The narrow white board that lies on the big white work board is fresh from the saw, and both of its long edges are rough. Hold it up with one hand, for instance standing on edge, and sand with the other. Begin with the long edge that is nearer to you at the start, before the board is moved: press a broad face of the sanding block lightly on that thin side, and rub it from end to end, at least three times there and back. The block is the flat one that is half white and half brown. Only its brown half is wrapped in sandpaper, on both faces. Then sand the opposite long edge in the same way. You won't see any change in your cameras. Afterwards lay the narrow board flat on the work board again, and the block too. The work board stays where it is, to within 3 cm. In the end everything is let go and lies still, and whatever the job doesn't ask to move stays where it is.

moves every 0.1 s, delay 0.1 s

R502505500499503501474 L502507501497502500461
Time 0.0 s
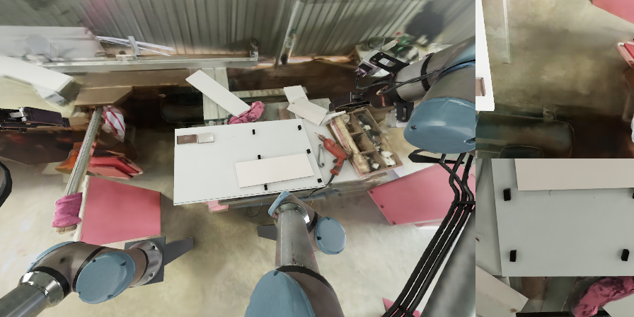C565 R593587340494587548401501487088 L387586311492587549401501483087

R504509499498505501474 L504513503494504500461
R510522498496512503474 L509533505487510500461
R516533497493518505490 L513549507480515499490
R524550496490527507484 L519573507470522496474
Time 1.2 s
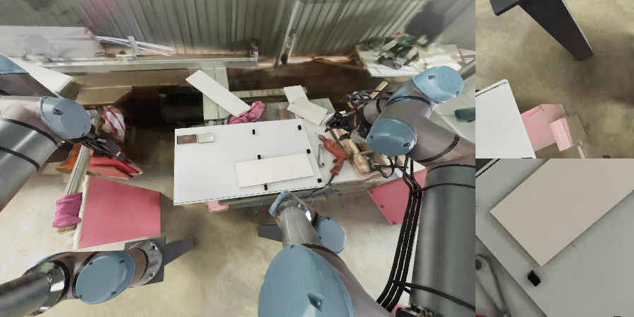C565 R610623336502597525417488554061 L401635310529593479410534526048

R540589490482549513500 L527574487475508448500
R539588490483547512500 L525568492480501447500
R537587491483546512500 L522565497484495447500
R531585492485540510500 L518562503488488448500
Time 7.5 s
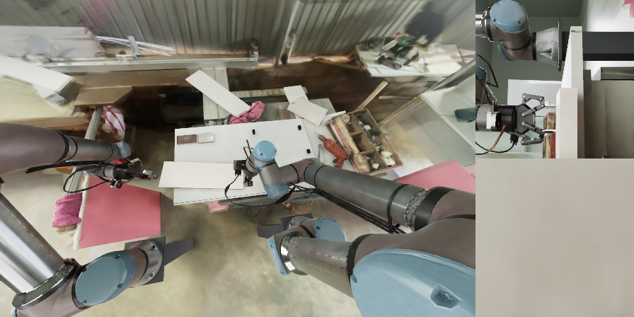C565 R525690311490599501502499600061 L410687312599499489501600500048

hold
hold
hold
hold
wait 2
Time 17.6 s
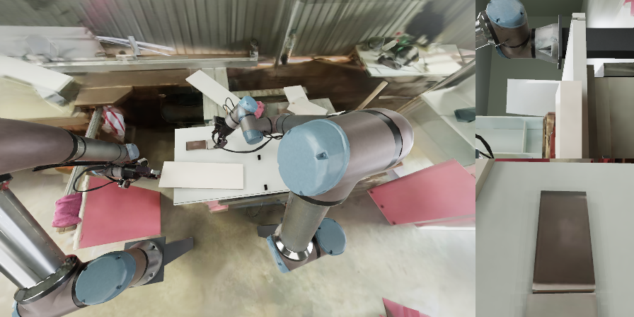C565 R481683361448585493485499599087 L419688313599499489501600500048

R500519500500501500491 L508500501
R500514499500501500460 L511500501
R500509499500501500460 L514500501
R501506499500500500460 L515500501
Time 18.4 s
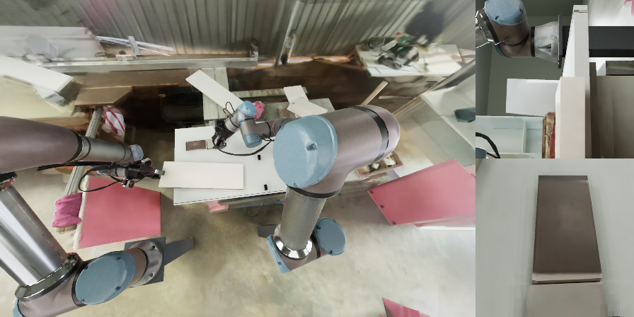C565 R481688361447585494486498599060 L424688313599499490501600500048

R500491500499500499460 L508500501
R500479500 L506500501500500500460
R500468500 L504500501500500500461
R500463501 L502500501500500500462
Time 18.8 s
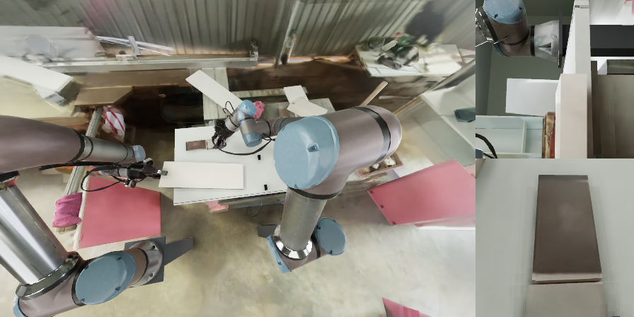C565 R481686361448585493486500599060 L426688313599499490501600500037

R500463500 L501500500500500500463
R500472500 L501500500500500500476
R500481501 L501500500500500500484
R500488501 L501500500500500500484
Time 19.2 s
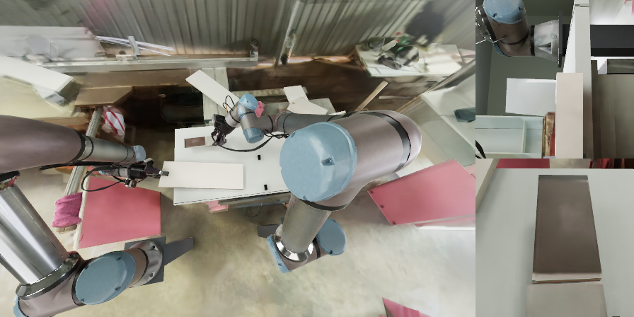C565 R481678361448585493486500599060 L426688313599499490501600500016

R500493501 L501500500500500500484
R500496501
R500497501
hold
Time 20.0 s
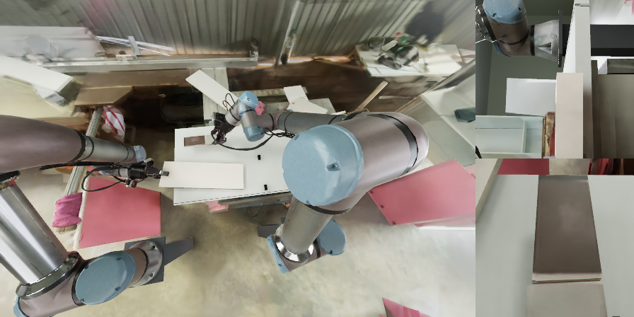C565 R481676361448585493486499599060 L427688313599499490501600500016

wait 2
R505498500501498501490 L499495500
R509495501502497503490 L499490500
R522486504505492505490 L501481502499500502490
R532479505507488508490 L502474503499500503490
R546470508511483511490 L506464507499501506490
R556463511513479513490 L510457512500501509490
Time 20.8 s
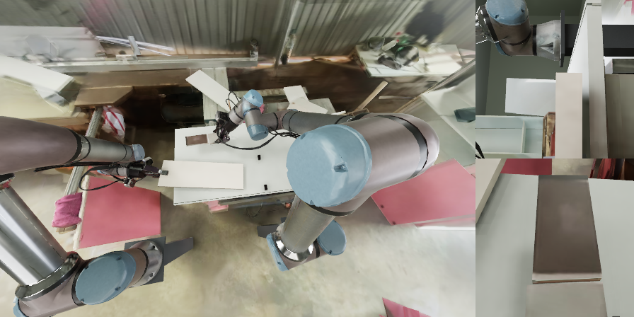C565 R485673362446584493480495598060 L427684314599501490499600500016

R564458512515477515490 L516446518500502513490
R568455513516475516490 L521438524500503516490
R568457512516474517490 L526425531501504521490
R566460511517473517490 L531415536501504525490
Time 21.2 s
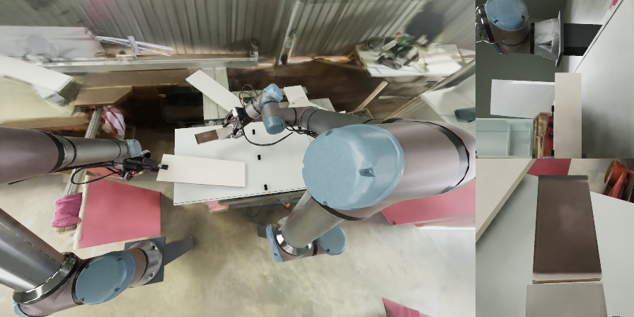C565 R499663365438578492464481591060 L430672318599510488490599500016

R561469508518473518490 L534407540501504528490
R556477506518472518490 L537401543502504531490
R549488502519471519490 L538400546502504532490
R544497500519470519490 L539399548503504533490
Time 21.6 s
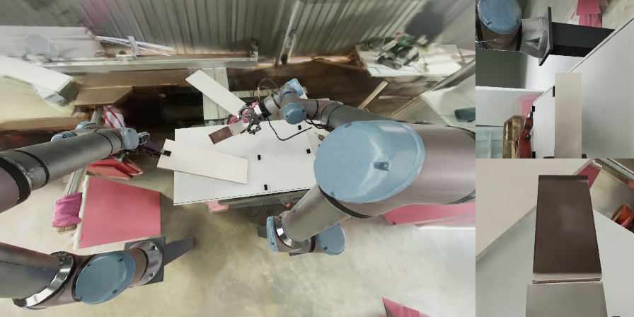C565 R514656367430570487448463577060 L438651326593532483468595502016

R541504498519470520490 L538403548504504532490
R539508497519469520490 L537407548504504532490
R538510497519469520490 L535415545501501530490
R538511497519469520490 L532422541497498529490
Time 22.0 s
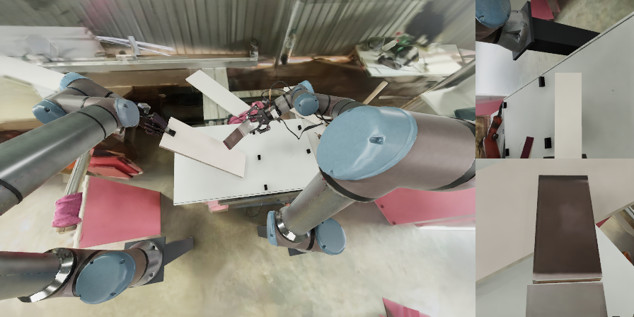C565 R525655366424561479439443555060 L447629338580556481444582506016

R537511496519469520490 L528431536487488526490
R536512496519470520490 L524438531479478524490
R530511497516474518490 L519447525467464521490
R524511497514477515490 L516456520459452519490
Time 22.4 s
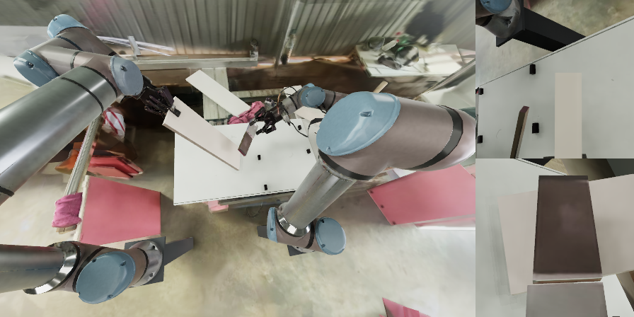C565 R533658365422553468438426528060 L454611347567571481427568495016

R514511499510484511490 L510469515453443516490
R505512500507489508490 L505480510449437514490
R497512501504493505490 L500489507449435511490
R491512501502496503490 L496494506450435510490
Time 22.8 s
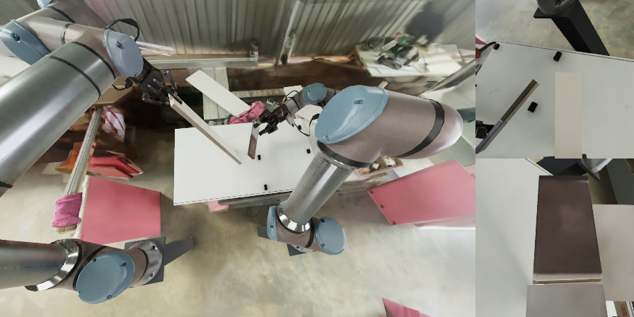C565 R538660365422549461443418511060 L457603350564575483432545442016

R486512502 L494495504457442509490
R483512502 L491497503463450509490
R482511503 L490498503475464509490
R482510503 L489499503484475510490
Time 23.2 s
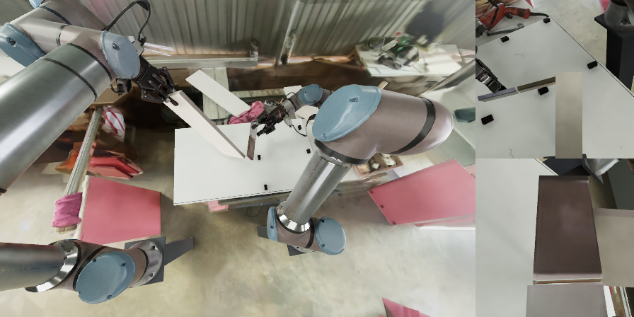C565 R535662365422548460444417509060 L456601352565575487467512406016

R485509502 L490500502492486509490
R488507502 L492500502496492508490
R492506501 L495499502499496506490
R495504500 L497499501499498504490
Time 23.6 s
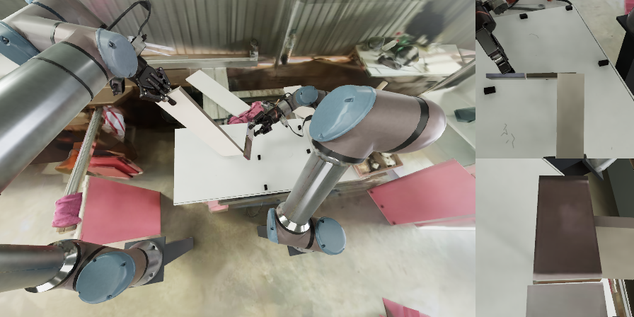C565 R531664366422548459444417509060 L453602352561578489482501402016

R497503500
R498502500
R499502500
R499502500
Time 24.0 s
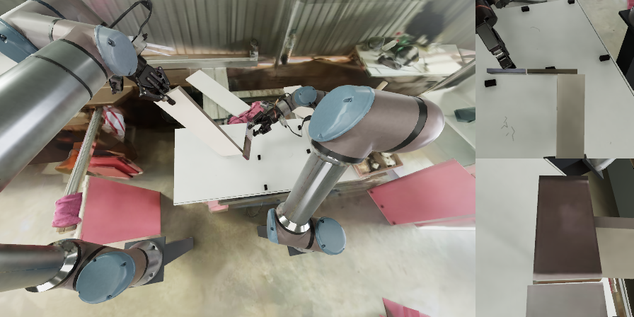C565 R530665366422548459444417509060 L453601352559580490483500401016

R499502500
hold
hold
hold
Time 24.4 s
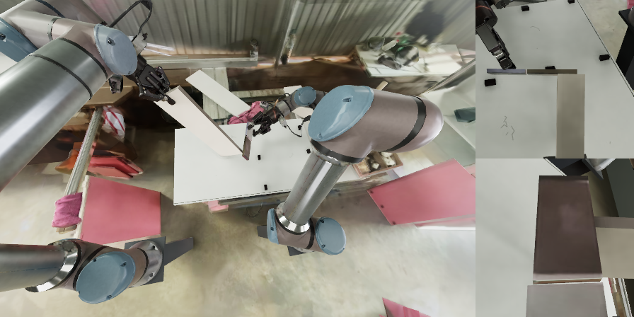C565 R530665366422548459445417509060 L453601352559580490483499401016

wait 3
R503502499499500495490
R505504498499500491490
R512509495497500480490
R517512493496501471490
R519517491495501461490
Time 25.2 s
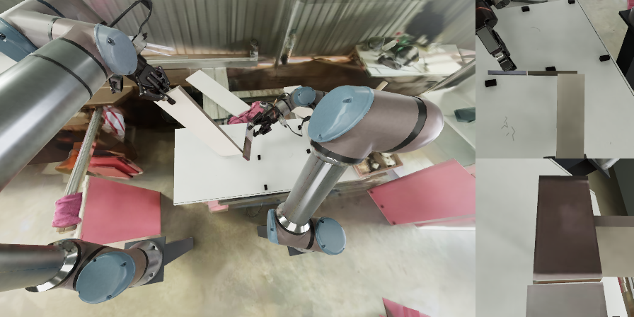C565 R531666366426553459439422510060 L453601352559580490483499401016

R520520491494501455490
R515523491494501450490
R510525491494501447490
R504527493494501448490
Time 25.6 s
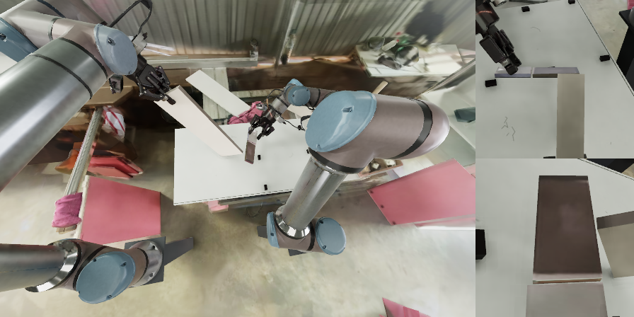C565 R535672363448572454416448514060 L453601352559580490483500401016

R500527494495501450490
R495530496496501460490
R492532498497500470490
R490530500498500481490
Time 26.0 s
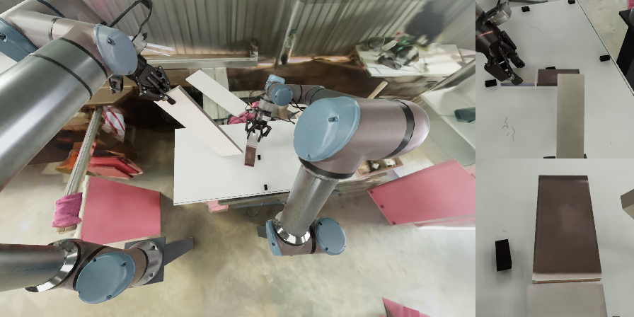C565 R536678361480584450402486516060 L453601352559580490483500401016

R490528501499500489490
R493521501500500494490
R495515501
R497510500500500499520
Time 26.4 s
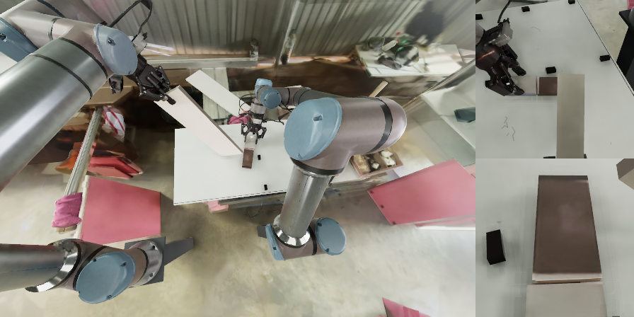C565 R533685361490586449401499516060 L453601352559580490483500401016

R499506500500500499520
R500504500500500500520
R500503500500500500520
R501502500500500500520
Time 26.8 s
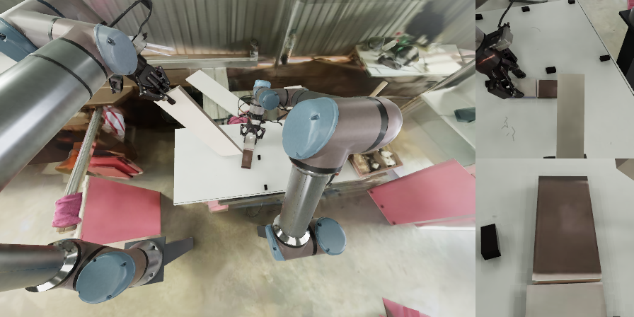C565 R533687362491586450401499517068 L453601352559580490483500401016

R501502500500500500505
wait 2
R501503499
R501505499
R500505499499500500489
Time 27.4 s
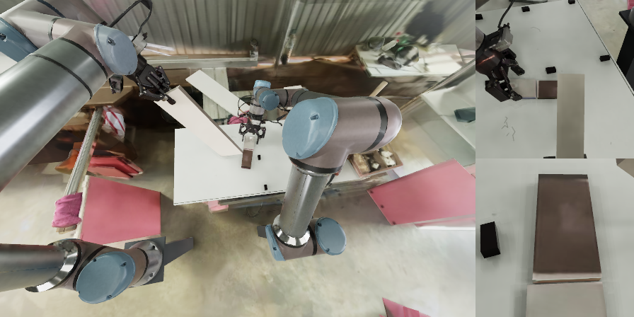C565 R533687362491586450401499517081 L453601352559580490483500401016

R500505499499500500489
R500504499499500500460
R500503500500500500460
R500502500500500500460
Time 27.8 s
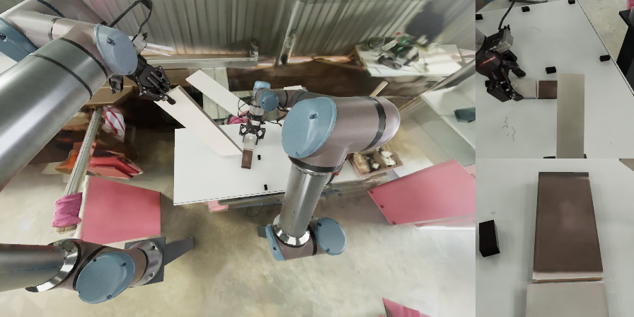C565 R533688362491586449401500517072 L453601352559580490483500401016

R500501500500500500460
R500501500500500500460
R500501500500500500460
R500501500500500500460
